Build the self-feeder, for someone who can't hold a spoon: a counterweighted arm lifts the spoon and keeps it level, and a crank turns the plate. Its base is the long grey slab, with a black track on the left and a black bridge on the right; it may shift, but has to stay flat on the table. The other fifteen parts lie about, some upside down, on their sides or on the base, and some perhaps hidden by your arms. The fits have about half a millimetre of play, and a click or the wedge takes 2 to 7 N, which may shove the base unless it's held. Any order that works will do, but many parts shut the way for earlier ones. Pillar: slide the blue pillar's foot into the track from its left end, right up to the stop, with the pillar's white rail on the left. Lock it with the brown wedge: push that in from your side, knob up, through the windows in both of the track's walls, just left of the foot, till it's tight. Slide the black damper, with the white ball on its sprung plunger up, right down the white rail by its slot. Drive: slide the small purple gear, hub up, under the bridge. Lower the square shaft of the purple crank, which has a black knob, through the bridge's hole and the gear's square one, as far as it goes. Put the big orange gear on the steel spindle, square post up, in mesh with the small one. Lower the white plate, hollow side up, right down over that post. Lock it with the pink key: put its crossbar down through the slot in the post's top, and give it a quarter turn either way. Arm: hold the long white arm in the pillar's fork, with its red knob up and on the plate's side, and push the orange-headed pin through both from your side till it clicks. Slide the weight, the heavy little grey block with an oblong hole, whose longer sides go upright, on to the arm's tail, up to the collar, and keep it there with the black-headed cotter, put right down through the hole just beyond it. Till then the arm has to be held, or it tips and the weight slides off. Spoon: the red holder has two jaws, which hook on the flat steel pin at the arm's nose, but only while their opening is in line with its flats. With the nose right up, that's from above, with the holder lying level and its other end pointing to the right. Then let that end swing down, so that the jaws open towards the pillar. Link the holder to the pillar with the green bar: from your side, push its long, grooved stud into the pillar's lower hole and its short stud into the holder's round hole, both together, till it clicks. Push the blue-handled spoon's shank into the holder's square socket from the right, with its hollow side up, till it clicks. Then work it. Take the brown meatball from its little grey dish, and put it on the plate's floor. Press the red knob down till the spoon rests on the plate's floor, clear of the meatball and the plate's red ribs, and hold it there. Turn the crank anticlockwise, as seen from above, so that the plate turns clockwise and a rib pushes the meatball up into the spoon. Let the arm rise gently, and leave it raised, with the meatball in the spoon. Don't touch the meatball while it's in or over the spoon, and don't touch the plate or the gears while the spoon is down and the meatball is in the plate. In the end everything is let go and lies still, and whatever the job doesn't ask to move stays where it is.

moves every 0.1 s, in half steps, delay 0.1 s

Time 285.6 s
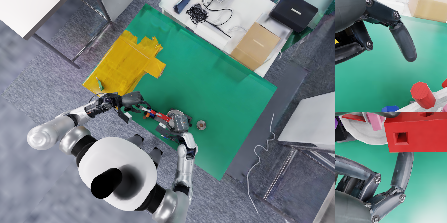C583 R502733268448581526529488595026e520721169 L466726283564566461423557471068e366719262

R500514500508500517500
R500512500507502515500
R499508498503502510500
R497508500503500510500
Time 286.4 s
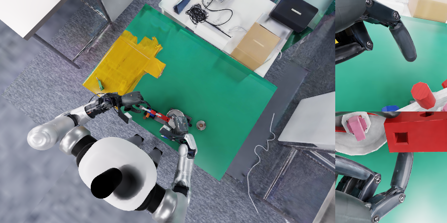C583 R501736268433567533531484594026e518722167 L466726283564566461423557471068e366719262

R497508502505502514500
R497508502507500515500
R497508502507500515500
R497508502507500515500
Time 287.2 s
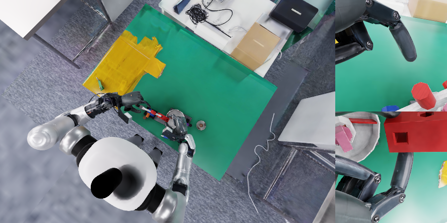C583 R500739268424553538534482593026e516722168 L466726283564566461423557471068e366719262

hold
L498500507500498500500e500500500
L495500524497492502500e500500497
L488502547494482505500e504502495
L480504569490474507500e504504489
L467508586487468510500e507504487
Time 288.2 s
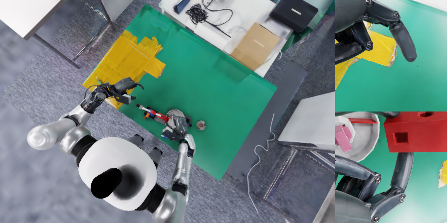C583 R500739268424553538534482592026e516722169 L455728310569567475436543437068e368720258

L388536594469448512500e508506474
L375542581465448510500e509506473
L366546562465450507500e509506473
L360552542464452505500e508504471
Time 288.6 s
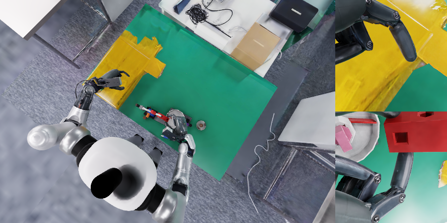C583 R500739268424553538534482592026e516722169 L432736328572568485461521410068e370722253

L360556522462452504500e507504470
L364556504462456504500e507504470
L371554486464460502500e508502471
L382548475467464500500e506502472
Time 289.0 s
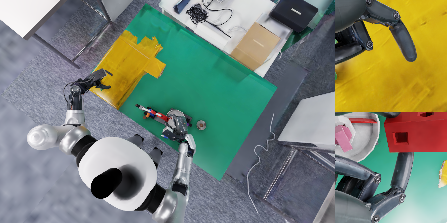C583 R500739268424553538534482592026e516722169 L404747332574567490492495400068e372723248

L398544465472468499500e506502475
L414538463476474498500e506500478
L430532465480480497500e504500482
L449522473486484498500e503500488
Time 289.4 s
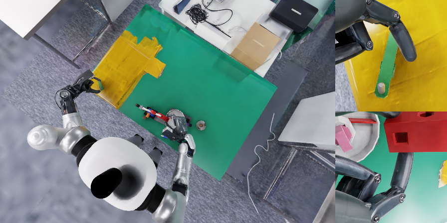C583 R500739268424553538534482592026e516722169 L384755326576565493512476404068e373723243

L471514482490490500500e503500490
L488506491e501500494
L498502497
hold
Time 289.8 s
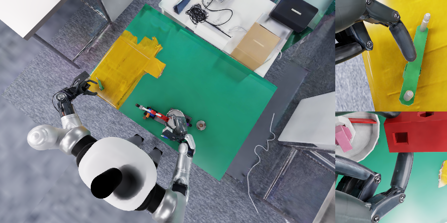C583 R500739268424553538534482592026e516722169 L379757323577564494518470406068e373723242

hold
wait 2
R500500500500500500524
R500500500500500500524
R500500500500500500513
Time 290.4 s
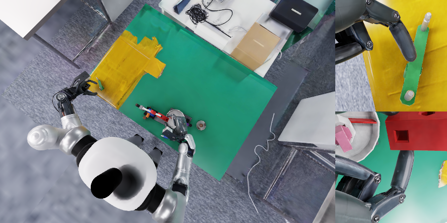C583 R500739268424553538534482592033e516722169 L379757323576564494518470406068e373723242

hold
hold
hold
R509494495
R518488491
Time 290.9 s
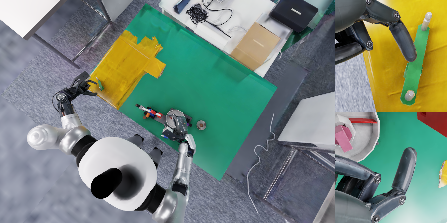C583 R500739268424552538534482592039e516722168 L379757323576564494518470406068e373723242

R520488490
R519488488
R520486487
R520488487
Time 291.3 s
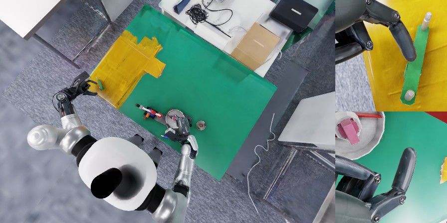C583 R504736267424552538534482592039e518722167 L379757323576564494518470406068e373723242

R520490487
R520488487
R520488490
R511494494
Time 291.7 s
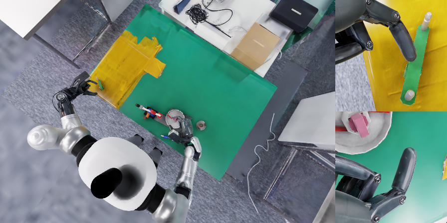C583 R508733264424552538534482592039e520722165 L379757323576564494518470406068e373723242

R503500498
hold
hold
R498498507499502496500e500500503
R493492533503508485500e501498514
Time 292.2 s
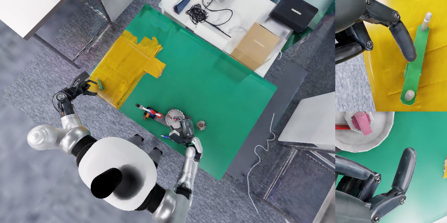C583 R509733264424553538534482592039e521721165 L379757323576564494518470406068e373723242

R483476563511516474500e503494533
R475456585518522468500e503492546
R470438589526524468500e503488553
R465422582528524471500e501486554
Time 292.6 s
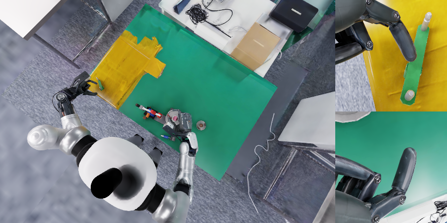C583 R507727278442562553543468584039e521720171 L379757323576564494518470406068e373723242

R464416565527522476500e502486549
R465422547526516485500e502486539
R475450527518508491500e501490524
R487480510508502497500e500496510
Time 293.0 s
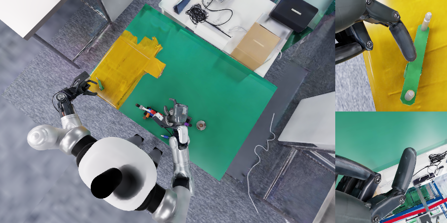C583 R501713290460557571548447570039e522718180 L379757323576564494518470406068e373723242

R497496502
hold
hold
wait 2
L507506502500500500464
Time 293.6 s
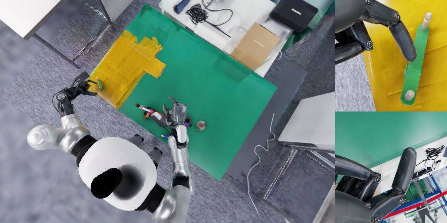C583 R500711290461556573548445569039e522717181 L379757323576564494518470406068e374723242

L515514503500500500464
L521518504500500500484
L521514504
L515508503
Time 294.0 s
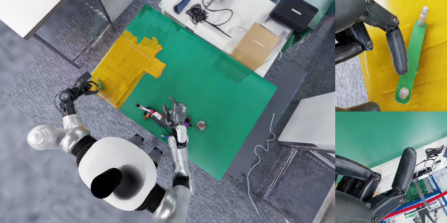C583 R500711290461556573548445569039e522717181 L382760323576565494518470406032e374723242

L514508505502502499487
L514510505502502499487
L514510505500500500494
L511508504500500500491
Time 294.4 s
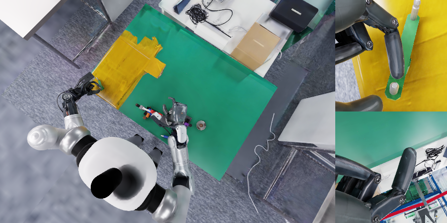C583 R500711290461556573548445569039e522717181 L384762323576564494518470406021e375723242

L511508501500500500490
L506506501500500500487
L504502502502500499492
hold
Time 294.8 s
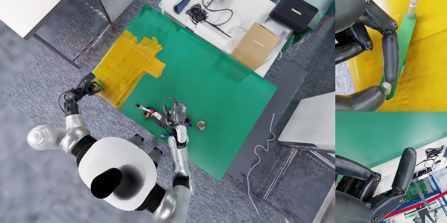C583 R500711290461556573548445569039e522717181 L385763323576564494518470406006e376723242

Le509502505
Le509502505
L501488502
L500476500
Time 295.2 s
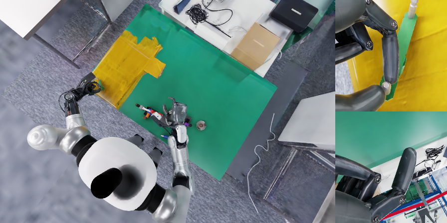C583 R500711290461556573548445569039e522717181 L385763323576564494518470406006e377723242

L501468502
L502468503
L500480503
L500492503
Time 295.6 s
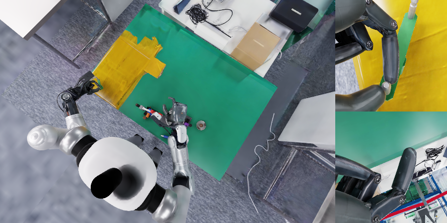C583 R500711290461556573548445569039e522717181 L386758323576564494518470406006e378723242

hold
hold
hold
hold
hold
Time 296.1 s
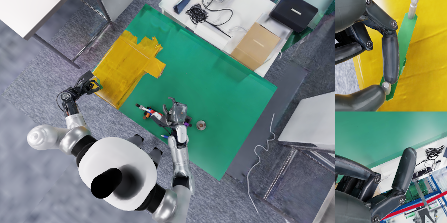C583 R500711290461556573548445569039e522717181 L386757323576564494518470406006e379723242

hold
L504498502e501500502
L517494509503504500498e500500503
L539486518509506498498e501500504
L558478526512508496498e505500506
L576470530514510495498e506500508
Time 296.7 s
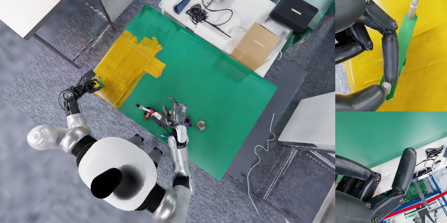C583 R500711290461556573548445569039e522717181 L391755326577564495515474405005e379723243

L593462529517512492498e505500509
L608454526520514490498e506500508
L622448517521516489498e507500510
L633440509522516486498e509500511
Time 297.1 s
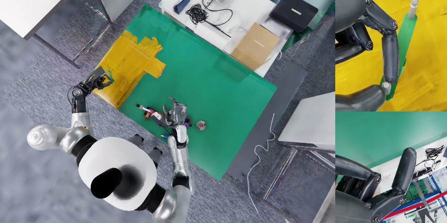C583 R500711290461556573548445569039e522717181 L410747332580560496506486401005e380724245

L640434496521518481498e509500511
L644432480520520480498e509500511
L643430466517520479498e509500511
L639428451516520478498e510500510
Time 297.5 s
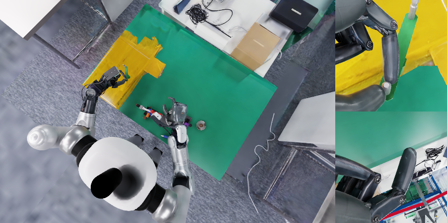C583 R500711290461556573548445569039e522717181 L439734330587549495494500400005e382724247

L633428436515518476498e509500508
L623432423511518474498e508500507
L611436415507520477498e506500508
L597440410504520479498e506500508
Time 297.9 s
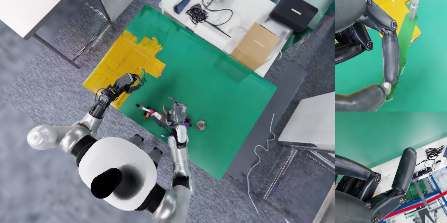C583 R500711290461556573548445569040e522717181 L465719317593534488483511402005e384723248

L582446409503518480498e506500505
L569454412501516482498e505500504
L555460417499514483498e504500505
L542468427497512487498e502500503
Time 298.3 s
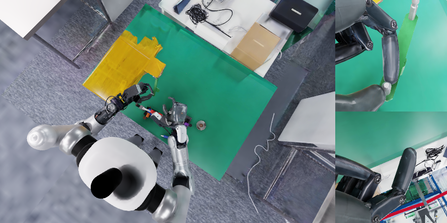C583 R500711290461556573548445569040e522717181 L481709300595521477474516405005e385723249

L529476440497510490498e501500502
L522482456497508492498e501500502
L512490473499506496498e500500503
L504496489e498500501
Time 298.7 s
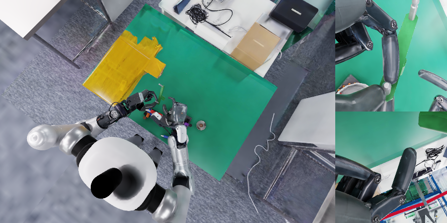C583 R500711290461556573548445569040e522717181 L486704289595514471469516406005e386723249

hold
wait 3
R494500502
R491498505
R488498507
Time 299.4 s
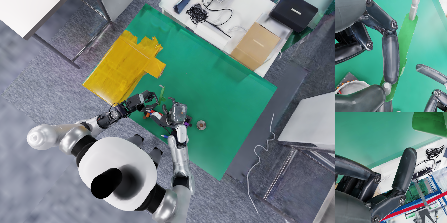C583 R500711291460556573548446569040e521717181 L487704288595513470468516407005e386723250

R492498506
R491498505500502500500
R494498505
R491500505
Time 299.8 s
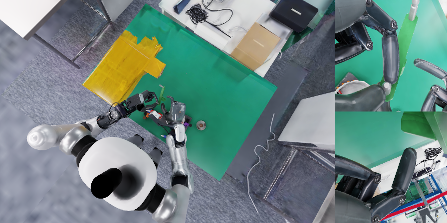C583 R498710292461556573549445568040e520717182 L487704288595513470468516407005e386723250

R492500503
R492498503
R495498504
R495500504500502500491
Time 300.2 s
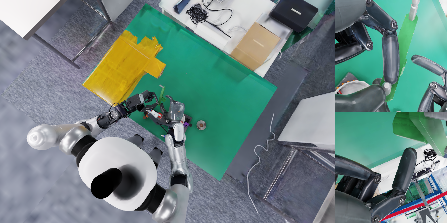C583 R496710293461556573549446568040e519717183 L487704288595513470468516407005e386723250

R495500504500502500491
R492500503
R492500503
R491500505
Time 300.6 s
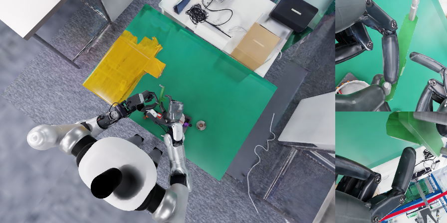C583 R495710293461556573550446568035e518717184 L487704288595513470468516407005e386723250

R492498503
R495500504500500500489
R497502502500500500489
R498502501500500500484
